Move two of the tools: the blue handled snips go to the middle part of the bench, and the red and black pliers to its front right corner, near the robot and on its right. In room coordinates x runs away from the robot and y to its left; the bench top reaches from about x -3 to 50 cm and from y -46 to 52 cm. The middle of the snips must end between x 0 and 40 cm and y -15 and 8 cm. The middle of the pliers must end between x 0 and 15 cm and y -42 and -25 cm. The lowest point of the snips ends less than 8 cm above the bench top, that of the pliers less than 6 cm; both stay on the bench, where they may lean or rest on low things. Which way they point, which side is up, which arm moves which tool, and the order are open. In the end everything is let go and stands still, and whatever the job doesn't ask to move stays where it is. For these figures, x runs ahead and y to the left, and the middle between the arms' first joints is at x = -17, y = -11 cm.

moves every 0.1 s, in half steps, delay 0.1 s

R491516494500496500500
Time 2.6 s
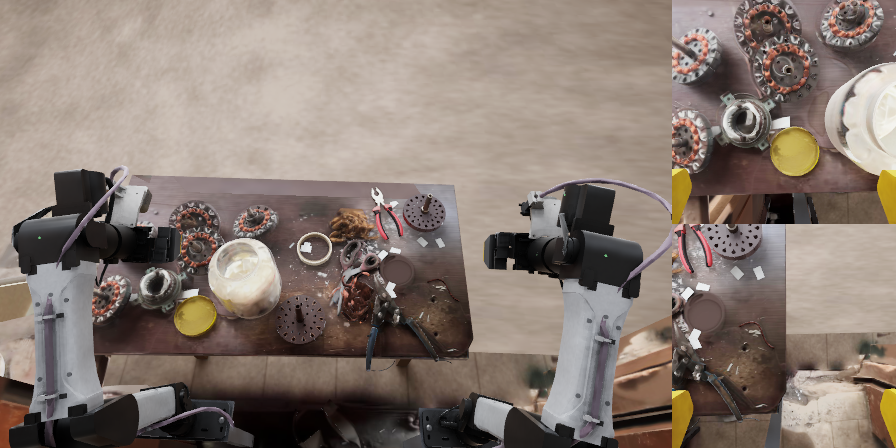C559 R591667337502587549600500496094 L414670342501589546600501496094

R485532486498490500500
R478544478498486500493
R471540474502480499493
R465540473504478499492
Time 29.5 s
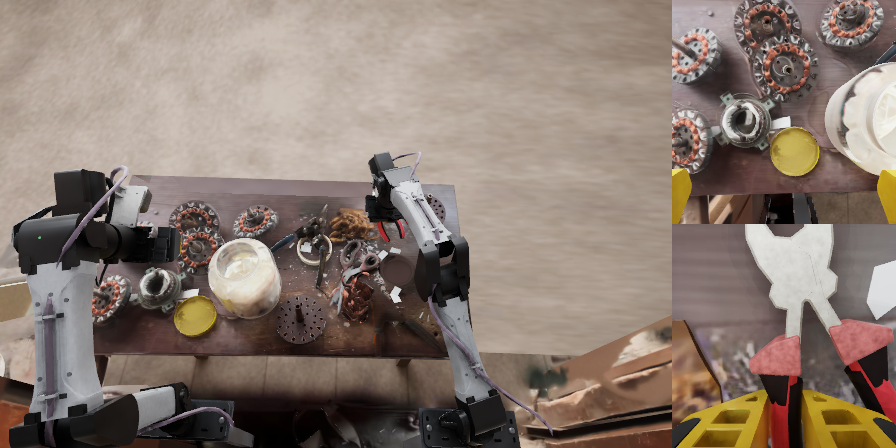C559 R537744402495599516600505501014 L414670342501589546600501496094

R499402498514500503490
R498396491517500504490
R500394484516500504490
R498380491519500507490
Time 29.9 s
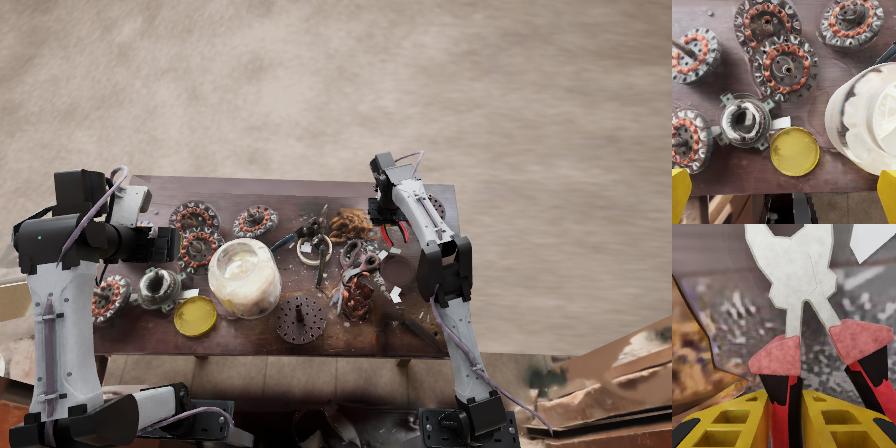C559 R539741396496599512600504501014 L414670342501589546600501496094

R492394506523498508490
R491416512521498505490
R492432515517498504490
R493438513516498504490
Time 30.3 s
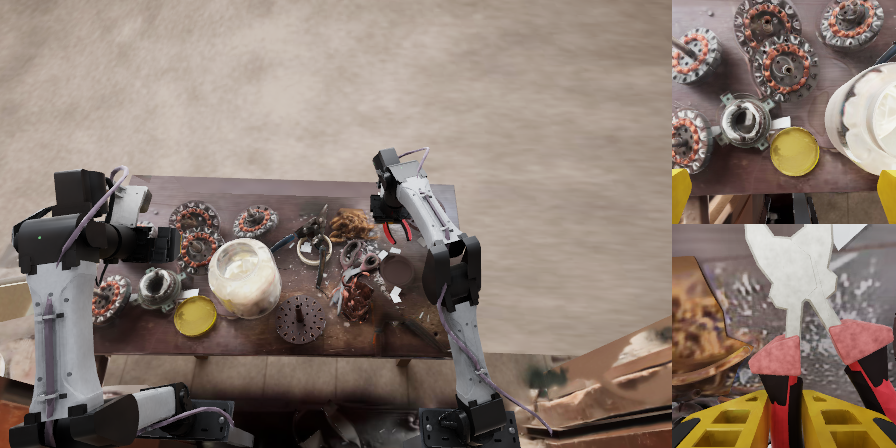C559 R539735396495599515600505501014 L414670342501589546600501496094

R490436514516498504490
R491438512516498504490
R490438514516498504490
R493446513514498503490
R495464511510498502490
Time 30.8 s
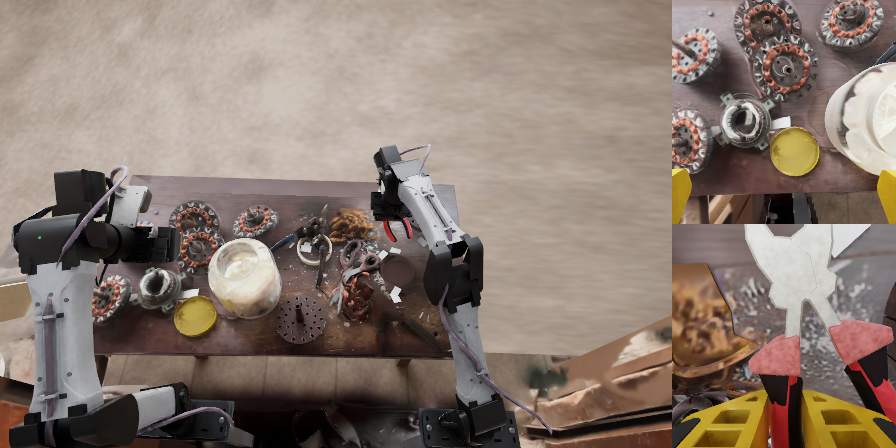C559 R539729397494598519600506501014 L414670342501589546600501496094

R496486507
R497498503
hold
hold
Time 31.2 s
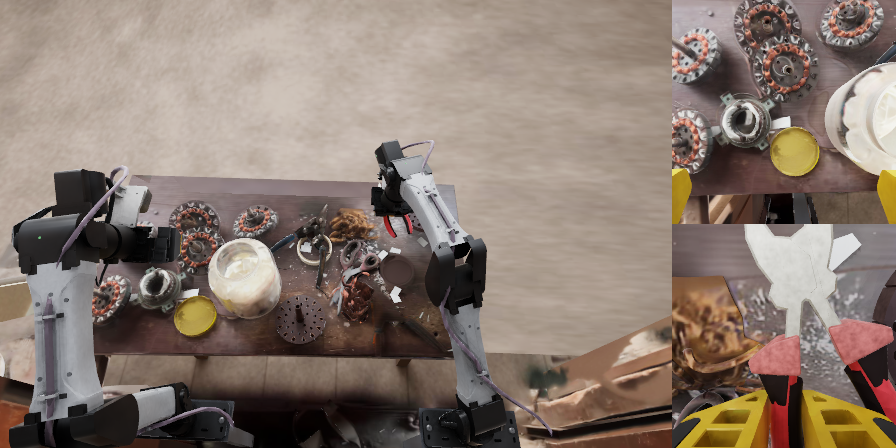C559 R539727398493597522600507501014 L414670342501589546600501496094

R500504500
R500506500
R500506500
R505506481
R511506462
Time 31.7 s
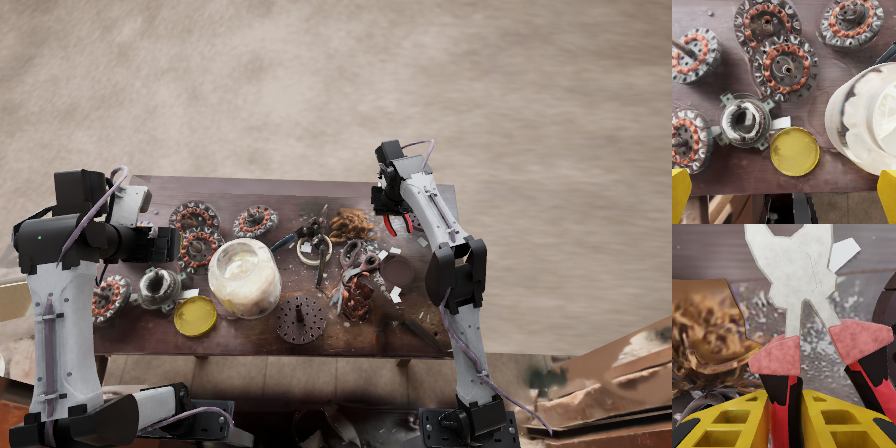C559 R538727398493597523600507501014 L414670342501589546600501496094

R517506436
R520500427496502499490
R520500425
R521506423
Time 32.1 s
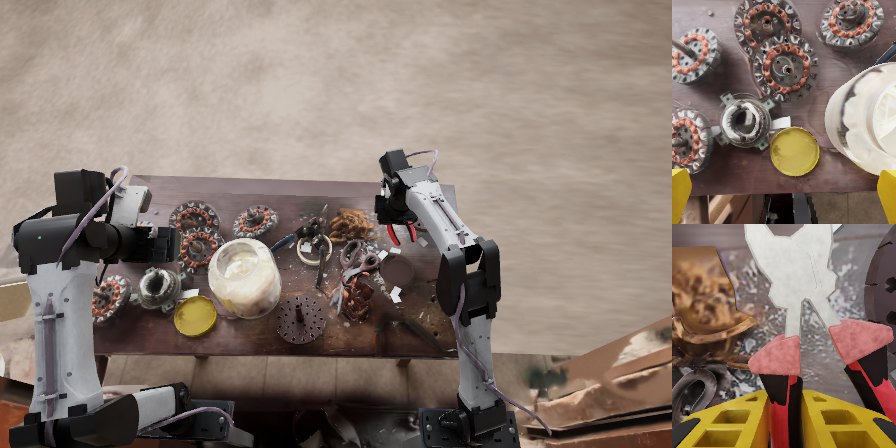C559 R541726389493597523600507501014 L414670342501589546600501496094

R519512420
R519514420494502499490
R519514420494502499490
R519514422
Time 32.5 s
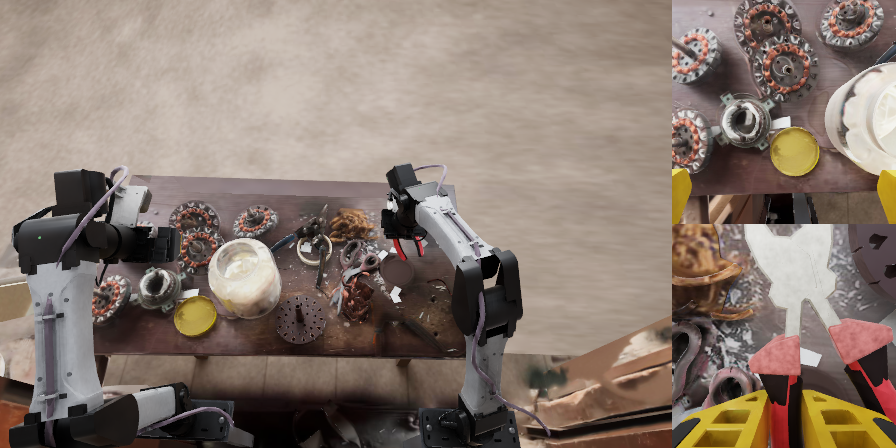C559 R544726378493597523600507501014 L414670342501589546600501496094

R517514422
R517516420496504499490
R517516420494504499490
R520518418494504499490
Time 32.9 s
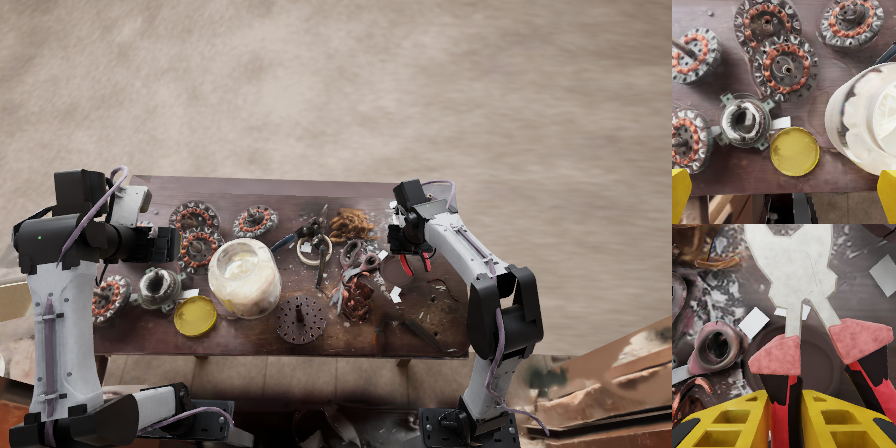C559 R547725367492597524600507502014 L414670342501589546600501496094

R519518422494504499490
R519520420495504497490
R519522420495504497490
R521522421495506497490
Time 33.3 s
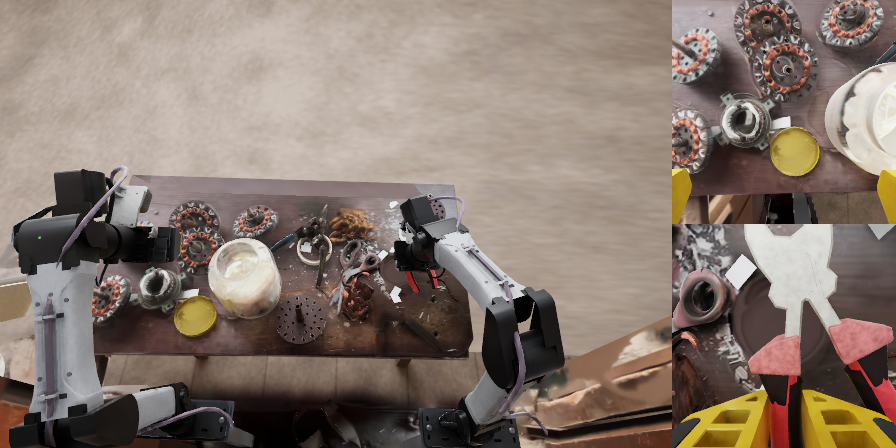C559 R550724356492597524600508502014 L414670342501589546600501496094

R523524421495506497490
R523524421495506497490
R523526421493506496490
R523526421493506496490
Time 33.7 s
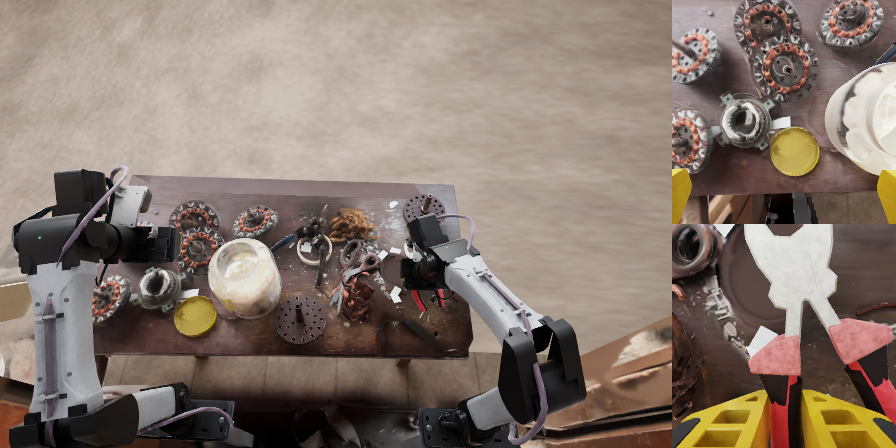C559 R552724345492597525600508501014 L414670342501589546600501496094

R525532422493506496490
R526538420493504494490
R524552426491504494490
R522564435491504494490
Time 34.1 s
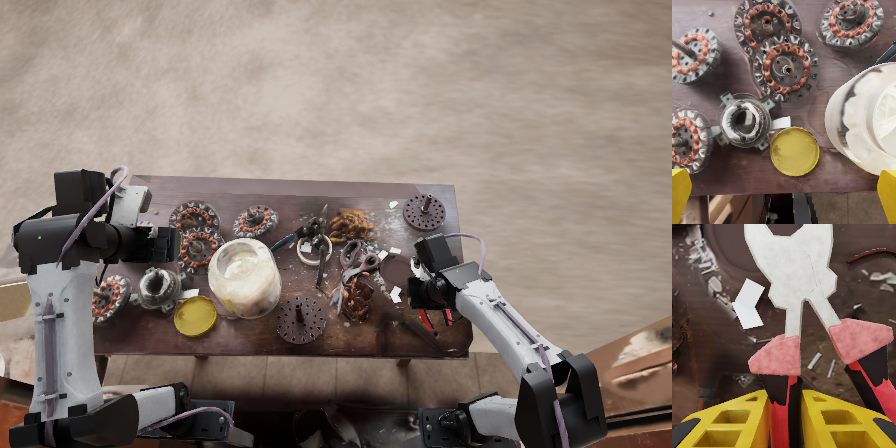C559 R555725334491596525600509500014 L414670342501589546600501496094

R518578453491504494490
R515582464491504494490
R513570472489504493490
R513566472487504493490
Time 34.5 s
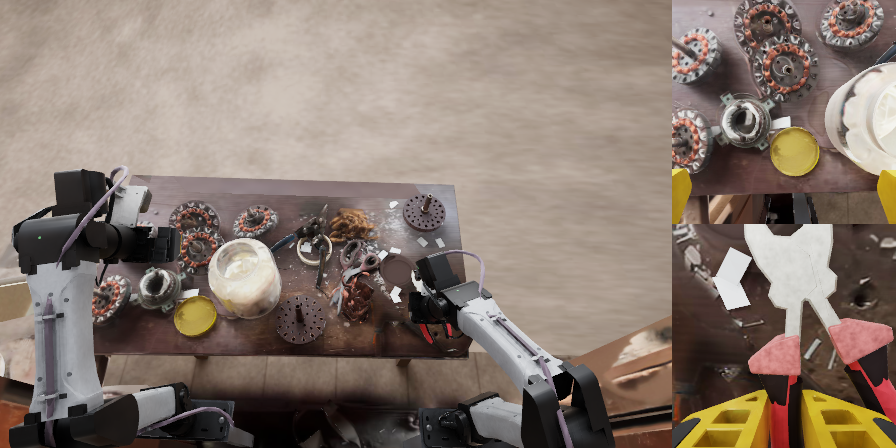C559 R556733331491596527600509501014 L414670342501589546600501496094

R512566474487504493490
R513568472485504492490
R513566470485504492490
R513554470485504492490
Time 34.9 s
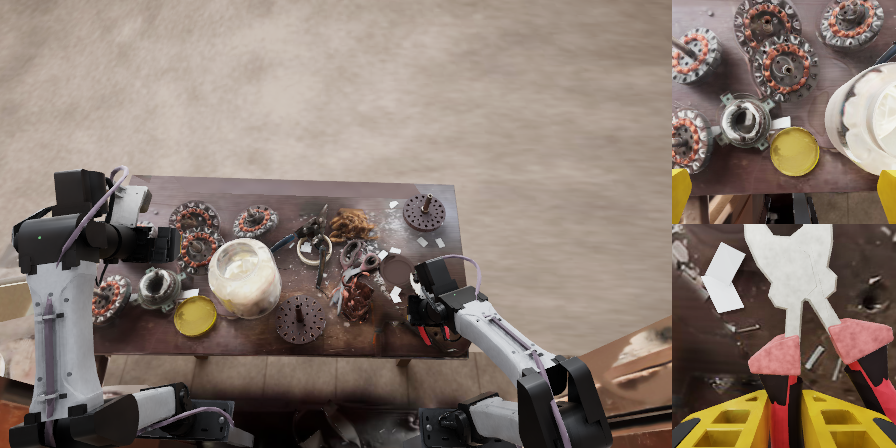C559 R555737332490596528600510501014 L414670342501589546600501496094

R513552470485504492490
R513552472485504492490
R513556470485504492490
R516558469485504492490
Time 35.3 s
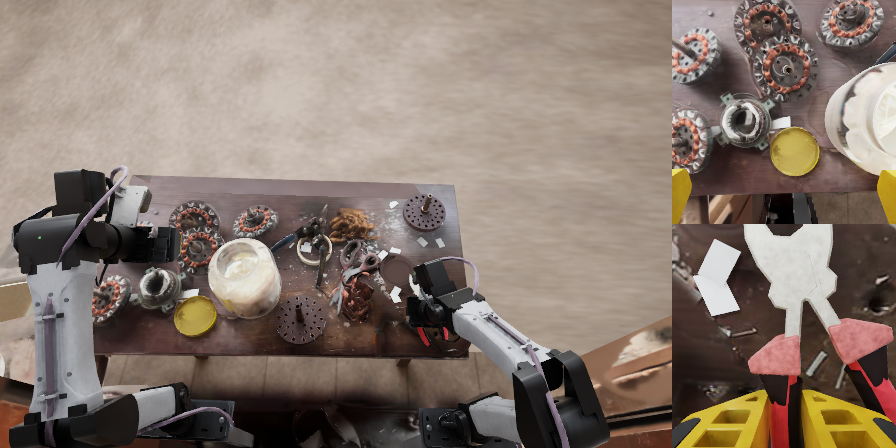C559 R555739332491596528600510500014 L414670342501589546600501496094

R516554469485504492490
R516548469485504492490
R516542469485504492490
R515538471487504493490
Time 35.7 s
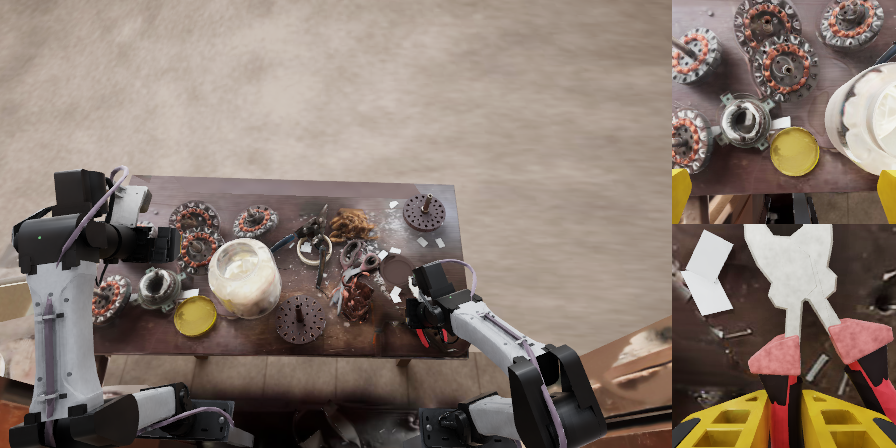C559 R555741331491596527600510500014 L414670342501589546600501496094

R515538471487504493490
R513538470487504493490
R512532474487504493490
R508516485493502496490
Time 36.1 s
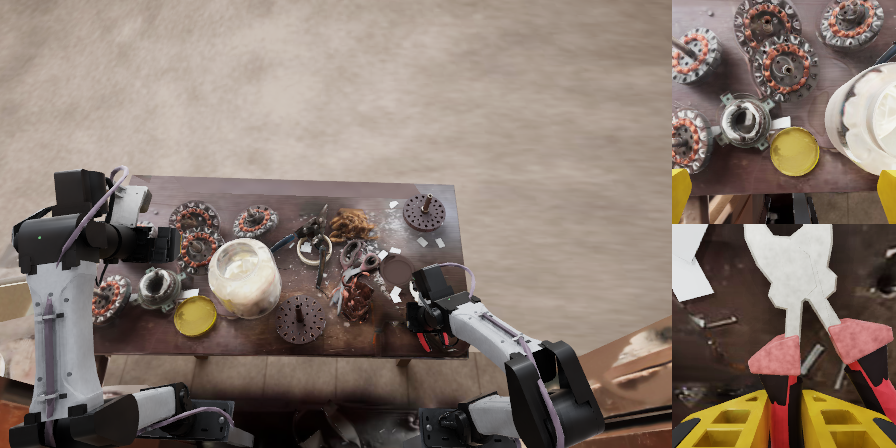C559 R557745328493597523600507499014 L414670342501589546600501496094

R503506495
R501502496
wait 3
R500504498
R500506498
R500504498500500500515
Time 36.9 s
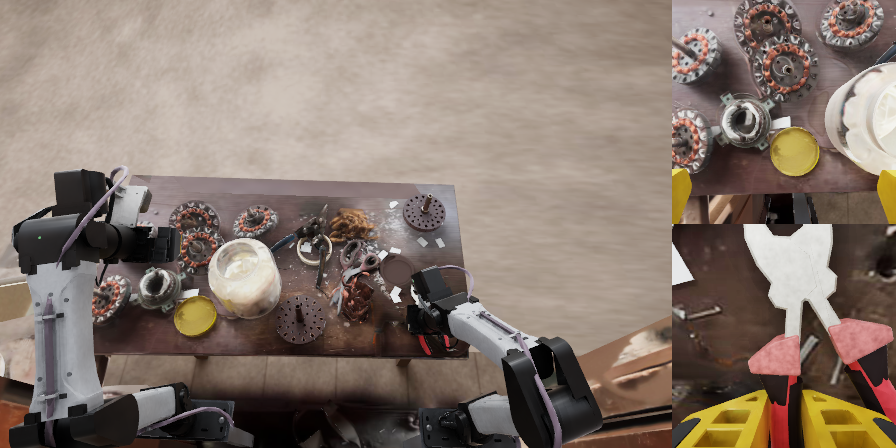C559 R557746328494597522600506498014 L414670342501589546600501496094

R500502502500500500515
R500502502500500500512
hold
hold
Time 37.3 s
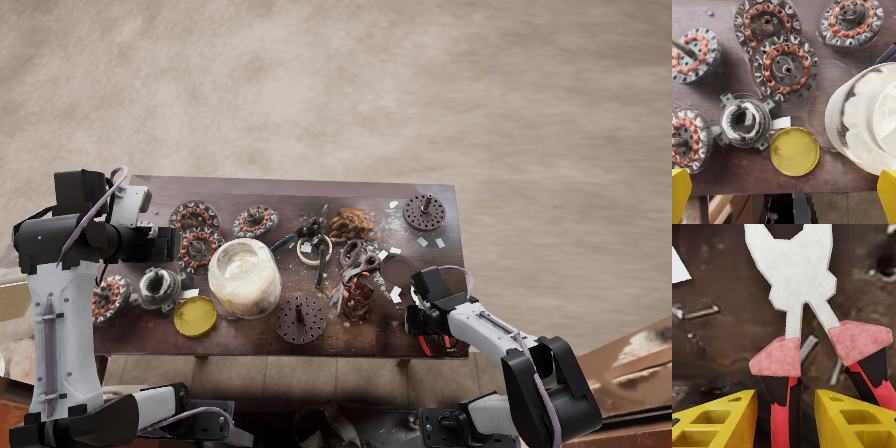C559 R557746328494597522600506498027 L414670342501589546600501496094

hold
R499488498
R499474496
R499458498
R496442507505500503500
R490414522513500505500
R492398525515500506500
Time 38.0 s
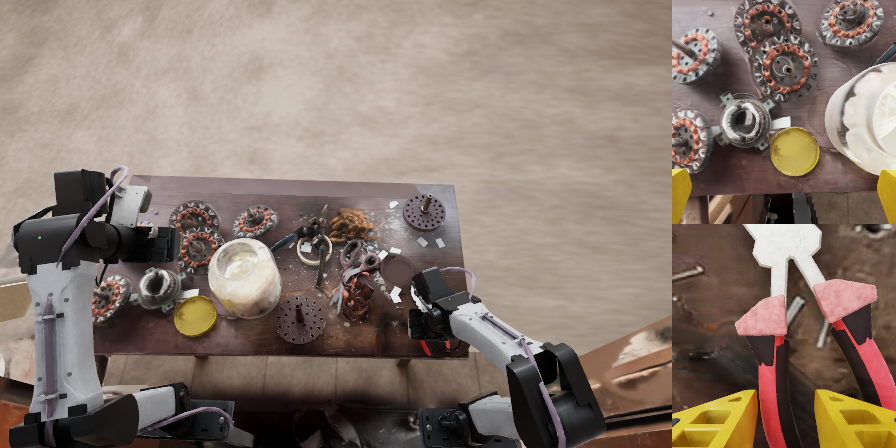C559 R559742323497599516600504498027 L414670342501589546600501496094

R508382525517500504500
R523370522520500503500
R542376522529500501500
R554386523536500496500
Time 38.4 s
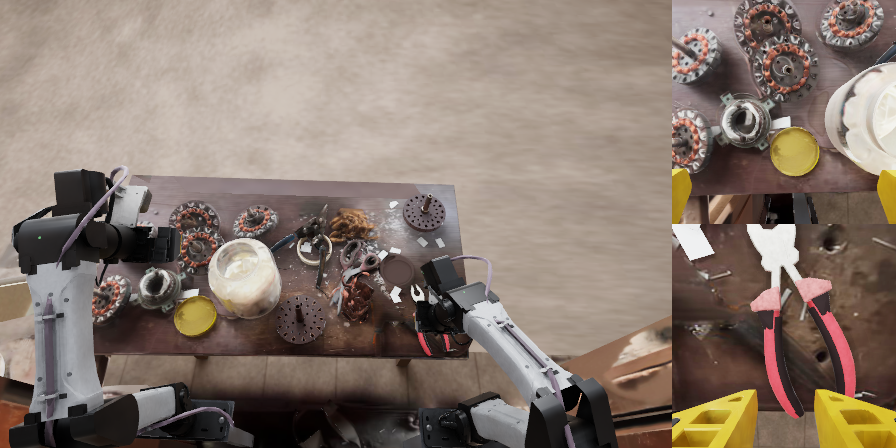C559 R562725324496598521600504497027 L414670342501589546600501496094

R562402517537498492500
R563408513535498492500
R553422511529496493500
R541434510522494493500
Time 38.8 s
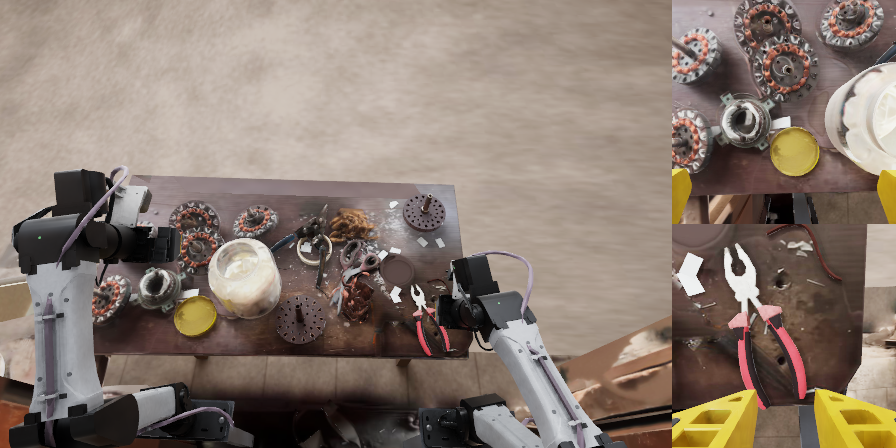C559 R572714325500594535600502494027 L414670342501589546600501496094

R523452508516494494500
R511464507511494497500
R504470507511496498500
R504470507510498500500
